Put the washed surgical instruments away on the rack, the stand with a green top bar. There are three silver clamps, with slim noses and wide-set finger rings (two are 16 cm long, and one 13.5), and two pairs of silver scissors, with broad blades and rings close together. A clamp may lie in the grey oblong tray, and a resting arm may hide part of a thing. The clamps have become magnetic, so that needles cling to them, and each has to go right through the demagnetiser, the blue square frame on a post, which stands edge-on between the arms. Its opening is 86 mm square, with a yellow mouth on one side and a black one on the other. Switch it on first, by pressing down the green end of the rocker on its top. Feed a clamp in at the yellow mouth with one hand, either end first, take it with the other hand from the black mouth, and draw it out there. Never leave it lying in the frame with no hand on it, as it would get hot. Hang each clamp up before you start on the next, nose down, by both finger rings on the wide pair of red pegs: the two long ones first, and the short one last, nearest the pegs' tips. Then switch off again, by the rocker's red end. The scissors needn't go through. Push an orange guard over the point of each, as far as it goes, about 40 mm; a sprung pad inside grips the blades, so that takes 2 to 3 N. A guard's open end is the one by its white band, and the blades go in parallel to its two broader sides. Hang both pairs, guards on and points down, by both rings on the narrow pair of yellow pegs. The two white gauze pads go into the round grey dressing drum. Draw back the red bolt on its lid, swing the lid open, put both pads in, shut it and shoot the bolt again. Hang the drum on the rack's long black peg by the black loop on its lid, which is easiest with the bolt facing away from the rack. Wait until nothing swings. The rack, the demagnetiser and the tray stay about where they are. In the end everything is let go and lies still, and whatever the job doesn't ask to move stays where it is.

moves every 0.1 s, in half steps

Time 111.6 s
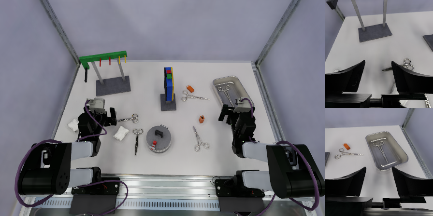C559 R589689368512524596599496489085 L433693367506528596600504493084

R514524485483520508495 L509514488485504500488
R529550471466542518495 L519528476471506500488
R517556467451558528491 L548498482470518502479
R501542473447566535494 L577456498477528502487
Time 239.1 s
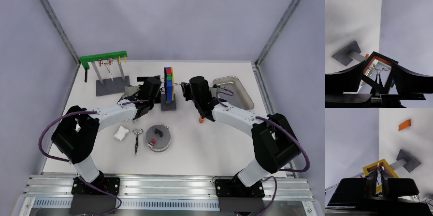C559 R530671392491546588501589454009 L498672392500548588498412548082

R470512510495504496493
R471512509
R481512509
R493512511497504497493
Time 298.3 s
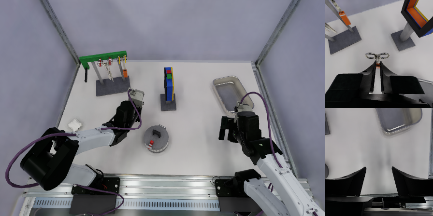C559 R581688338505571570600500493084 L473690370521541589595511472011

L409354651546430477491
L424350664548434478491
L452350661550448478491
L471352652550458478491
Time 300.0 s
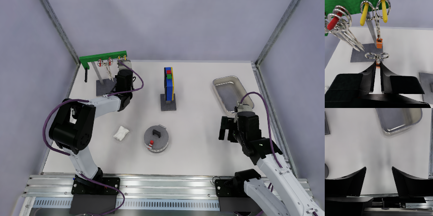C559 R581688338505571570600500493084 L454681407480535592598512516011

L515386544544498483491
L510408532537498485491
L504426522530500490491
L504438516525500490491
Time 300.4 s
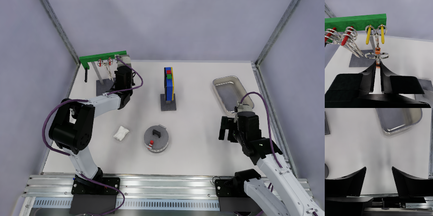C559 R581688338505571570600500493084 L455674411481526595598507518011

L503448513521500493491
L504462509516500494491
L503480505509500498491
L501496502
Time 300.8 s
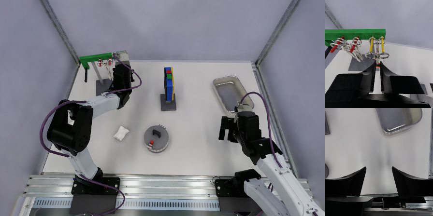C559 R581688338505571570600500493084 L455668412482519597598502518011

L502504501
L501506498
L501508498
L501508498
L501508498
L499508498
L498508499
L496508499
L498508499
L492502521494500500491
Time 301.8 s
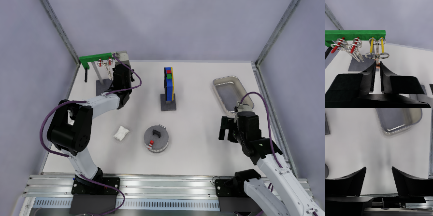C559 R581688338505571570600500493084 L455667412482518597598502518011

L486498542490500499491
L490504545490502499491
L492528535490502499491
L490542520491500502491
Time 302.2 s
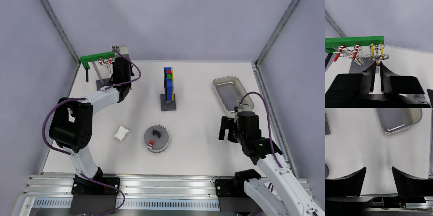C559 R581688338505571570600500493084 L455664417482519597598501518011

L488550513491500502491
L495552509489500501491
L498552506489502501491
L501552502487502503491
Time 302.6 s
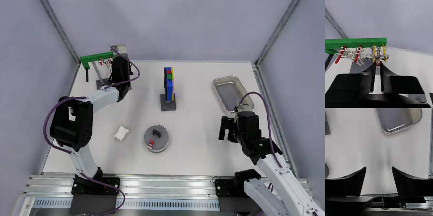C559 R581688338505571570600500493084 L454664419481518597598501519011

L502552501487502503491
L502552501487502503491
L502552501487502503491
L502550499487502503491
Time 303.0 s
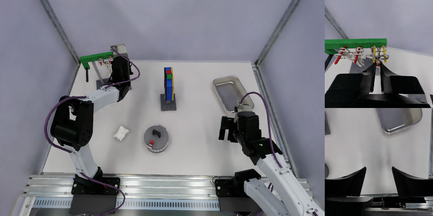C559 R581688338505571570600500493084 L453664420480517597598500520011

L501548496487504503491
L502548492485504502491
L502548492485504502491
L502548492485504502491
L502548492485504502491
L502546492485504502491
L502546492485504502491
L502548492485504502491
L502548492485504502491
L502548492485504502491
L500500500500500500491
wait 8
L498496491500498500491
L497488482502496501491
L498496462500494500491
L499502442498492499491
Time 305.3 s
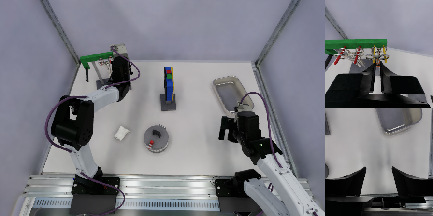C559 R581688338505571570600500493084 L453664420480516597598500520011

L503518435494490500491
L510534432485488502491
L513536445485490502491
L517522459489494501491
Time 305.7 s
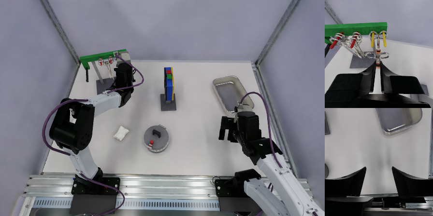C559 R581688338505571570600500493084 L456672412478525594598505521011

L510490486
L503476505509496496491
L494468521512496495491
L491462533514496495491
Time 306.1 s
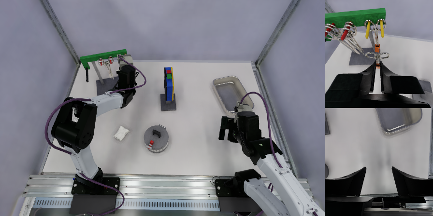C559 R581688338505571570600500493084 L457677411478530593598508521011

L491446539519494493491
L490430545523494492491
L492424535523494492491
L497424526523496492491
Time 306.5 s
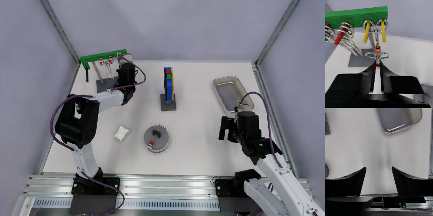C559 R581688338505571570600500493084 L455678414477530592597508522011

L502430517521498493491
L502432515521498493491
L502432515521498493491
L502432515521498493491
L500434515521498493491
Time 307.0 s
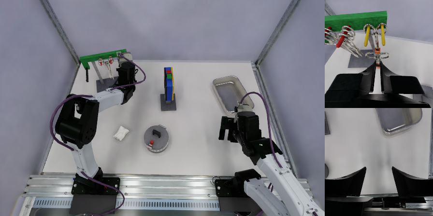C559 R581688338505571570600500493084 L456676415477529593597507522011

L499442510518498495491
L498450506516498496491
L497458503513498497491
L498466501509498496491
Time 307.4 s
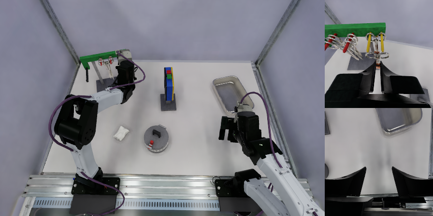C559 R581688338505571570600500493084 L456672416477525594597504522011

L496478499506498500491
L496482501506498500491
L496482501506498500491
L496482501504498499491
L496482501504498499491
L498482501504498499491
L498484501
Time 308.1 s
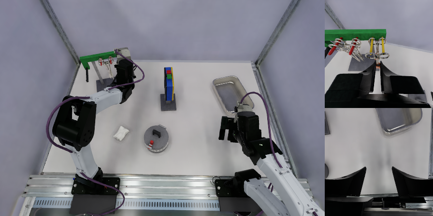C559 R581688338505571570600500493084 L455667417476520595597501524011

L500510500
L504538501491502504491
L504546499487502503491
L500500500500500500491
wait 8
L503506497497500503491
L504510493493502504491
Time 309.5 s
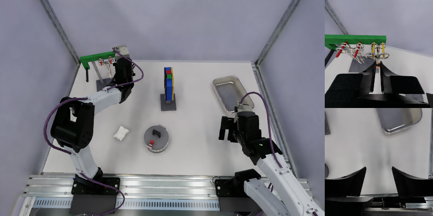C559 R581688338505571570600500493084 L455664417476518595597500525011

L505512495495502505491
L505514497497502503491
L503524497495502503491
L503534497493502502491
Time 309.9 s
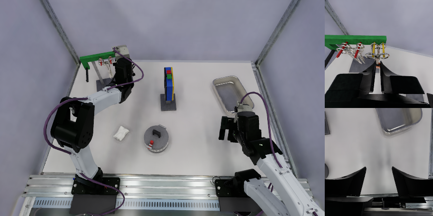C559 R581688338505571570600500493084 L455664417476517595597500525011

L503534497493502502491
L505534495493502504491
L505536495493502504491
L505536495493502504491
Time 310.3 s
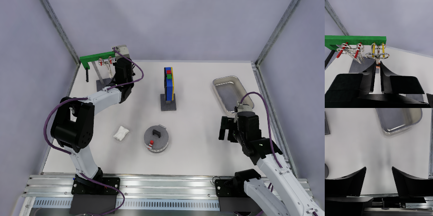C559 R581688338505571570600500493084 L455663417476517595597500525011

L504536495493502504491
L502538494491500504491
L502538494491500504491
L500532494491500502491
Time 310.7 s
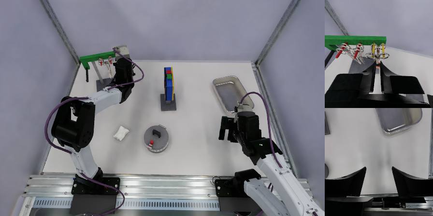C559 R581688338505571570600500493084 L455664417475516596597500525011

L500532494491500504491
L498532491491502504491
L498532491491502504491
L498532491489502503491
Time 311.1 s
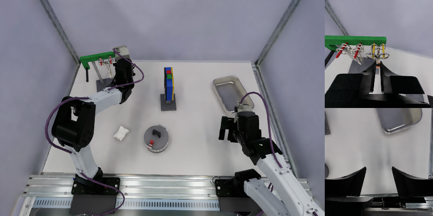C559 R581688338505571570600500493084 L455664417475515596597499525011

L500532492489502503491
L500532492487502503491
L500530492489502503491
L500530492489500503491
L500530492489500503491
L498530491489500503491
L498528493489500503491
L498526493491500504491
L498526493491500504491
L498526493491500504491
L498526493491500504491
L498526493491500504491
L498526493491500504491
L498526493491500504491
L498526493491500504491
L498526493491500504491
L496520491489500503491
L495514486486498505491
L495502480489498503491
L495490472491496502491
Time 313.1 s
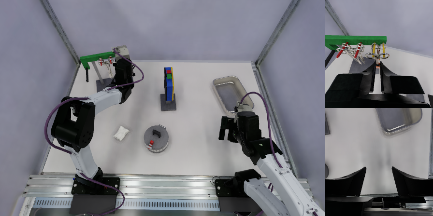C559 R581688338505571570600500493084 L455664417475516596597500525011

L506484464496498501491
L516452465512498493491
L527412485533500486491
L528396497544498483491
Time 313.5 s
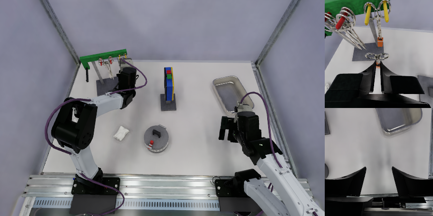C559 R581688338505571570600500493084 L455682406475537590597515521011

L521388508547496482491
L516386517549496480491
L517370528551496479491
L517360536554494477491
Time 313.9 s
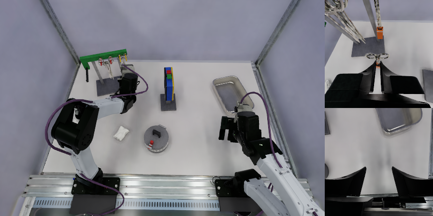C559 R581688338505571570600500493084 L455687402475540588596517520011

L520350541554494477491
L519348543556494478491
L519352553554496477491
L518354563552498477491
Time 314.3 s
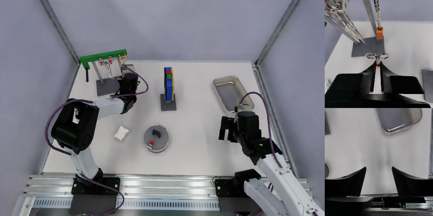C559 R581688338505571570600500493084 L455687402475539589596517520011

L512358576551498479491
L507362589550498478491
L506368591549498480491
L501384585545498481491
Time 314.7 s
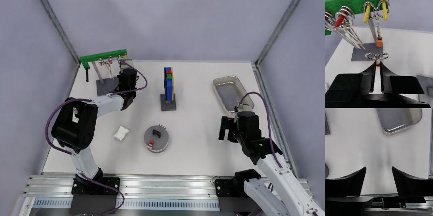C559 R581688338505571570600500493084 L455681407475534591597513522011

L504398569540498484491
L511400557539500486491
L515396552539500486491
L515396550539500486491
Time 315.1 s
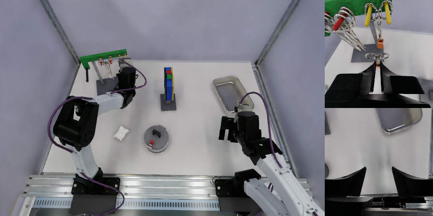C559 R581688338505571570600500493084 L454682409474534590597513523011

L515396550539500486491
L515396550539500486491
L514402545537500485491
L509420536532500488491
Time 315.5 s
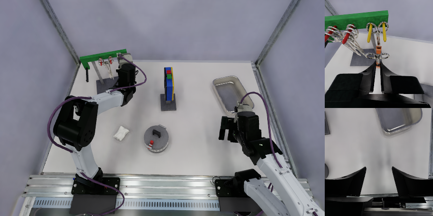C559 R581688338505571570600500493084 L455675413475528593597508524011

L506444524525500490491
L502462515518500495491
L502472509514500495491
L503480505509502496491
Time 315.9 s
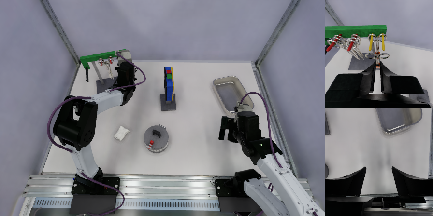C559 R581688338505571570600500493084 L456670415476521595597503524011

L501488502
L500494500
hold
L499502496
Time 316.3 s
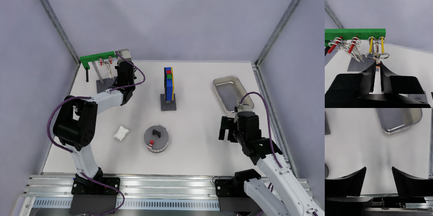C559 R581688338505571570600500493084 L456669416477519595597501524011

L499502496
L499502496
L499502496
L499502496
L499502496
L497502495
L499502496
L490502514498498501491
L481502530
L482508536
L489514541
L498526531
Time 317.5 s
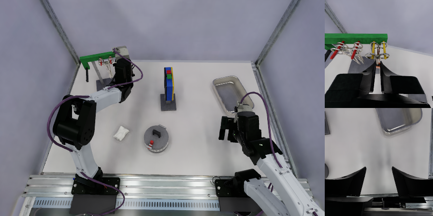C559 R581688338505571570600500493084 L454667419476519595597501524011

L498528524495498505491
L500524516495498503491
L503516518
L502516515
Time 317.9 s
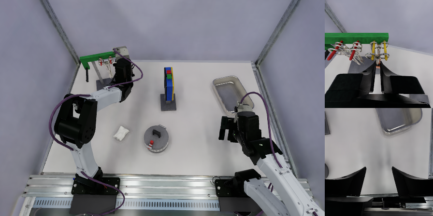C559 R581688338505571570600500493084 L453668420476519595597501524011

L502518515
L501520511
L499518504
L498508499
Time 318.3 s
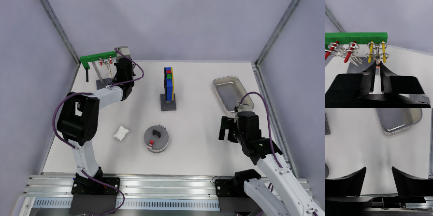C559 R581688338505571570600500493084 L454670422476520595597502524011

L498506499
L496504499
L498504499
L499504498
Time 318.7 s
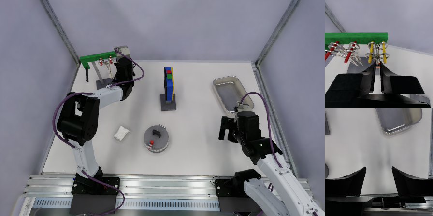C559 R581688338505571570600500493084 L454670422475520595597502525011

L499504498
L499504498
L499504498
L499504498
L499504498
L501504498
L501504498498502501514
L501504498498502501512
L501504498498500501511
hold
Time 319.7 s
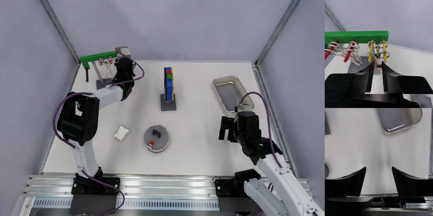C559 R581688338505571570600500493084 L454671421475522594597504525022

hold
L501496502
L501488488507498498500
L501482473509496496500
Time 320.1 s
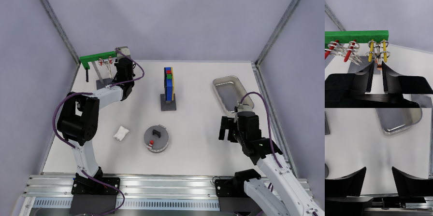C559 R581688338505571570600500493084 L453671421475522594597504525022

L510484449507498498500
L513484429505500497500
L535468402505512495500
L550456385508522494500
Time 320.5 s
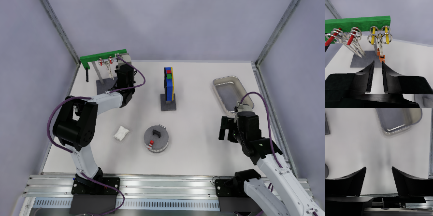C559 R581688338505571570600500493084 L455674411476525594597507523022

L550458362504528493508
L550466350499532496508
L550474342495534496509
L551486338490536499500
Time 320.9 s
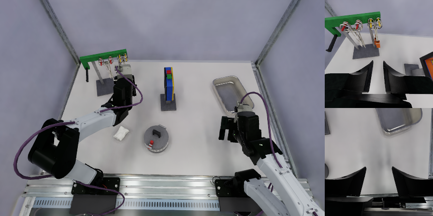C559 R581688338505571570600500493084 L461667389489524596599506510031

L547500337487534501505
L541516335487532503500
L534522339487528503505
L527522341489522503500
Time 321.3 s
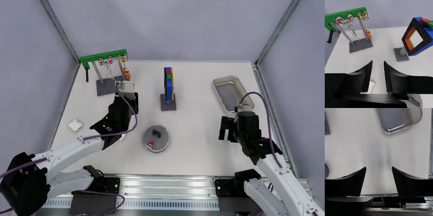C559 R581688338505571570600500493084 L469664364507525596599506491036

L520526350491518502505
L517534353493516502500
L526538354494518498500
L538534355496522493500
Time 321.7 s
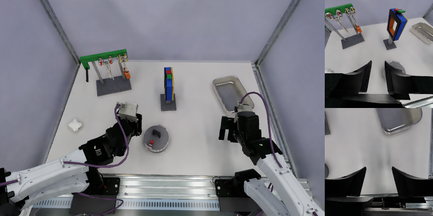C559 R581688338505571570600500493084 L478663341525524594596503474040

L557544352494534492500
L568558351493542496500
L554580401493530496500
L538590450495516495500
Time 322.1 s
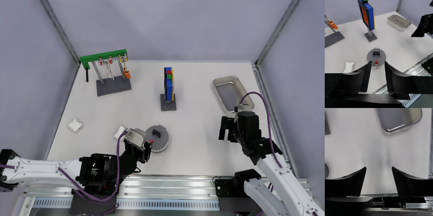C559 R581688338505571570600500493084 L491669319549525583586498450040

L506590502498498499500
L491578516499492504500
L492542514498494499500
L498516508500496494500
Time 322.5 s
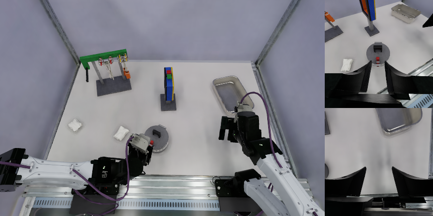C559 R581688338505571570600500493084 L490680320545528585588503452040

L500508500500500494500
L499512498
L497514497
L494516498
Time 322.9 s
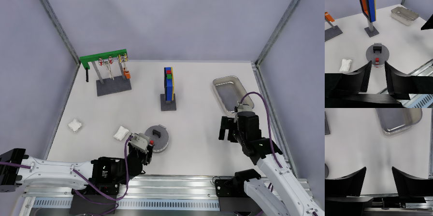C559 R581688338505571570600500493084 L490680320545527585588501453040

L497514497
L499506498
hold
hold
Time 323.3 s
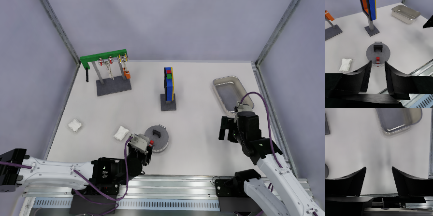C559 R581688338505571570600500493084 L490681320545527585588501453040

hold
hold
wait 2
L517494505500504492495
L535490510503508482495
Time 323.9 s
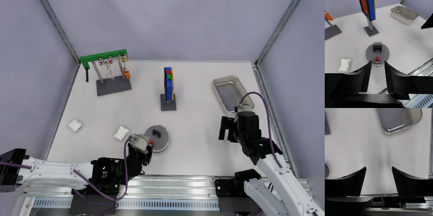C559 R581688338505571570600500493084 L491681320547526584588499452037

L530508519502506486494
L520528526503502497494
L505536526501498504495
L499534520502498509494
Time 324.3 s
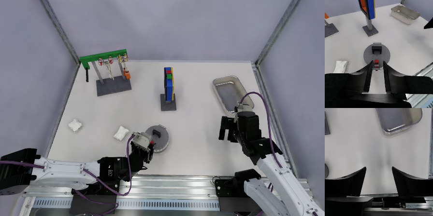C559 R581688338505571570600500493084 L492686324546527585588499452030

L499520512501498504494
L502506507501500502495
L503500503
hold
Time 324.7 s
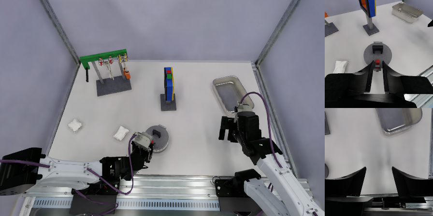C559 R581688338505571570600500493084 L492688325546527585588500453025

L501500502502500501495
L501500502502500501495
L499500502501500502494
L498502501499500502494
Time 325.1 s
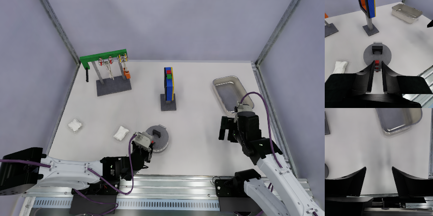C559 R581688338505571570600500493084 L492687325546526585588500452019

L498502501499500502495
L498502501499500502494
L500502500499500502495
L500502500500500500495
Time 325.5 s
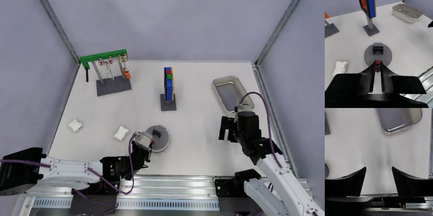C559 R581688338505571570600500493084 L492687325545527585588500453013

L501502498500500500495
L501502498500500500495
L501502498500500500495
L511500505501504498507
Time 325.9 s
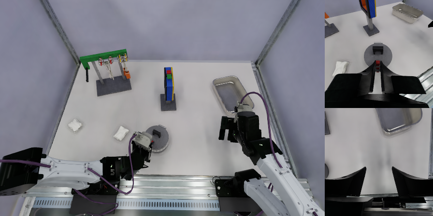C559 R581688338505571570600500493084 L492687325545527585588500453012

L522498510500506494500
L519502520499504498500
L512506524499500502500
L508506517
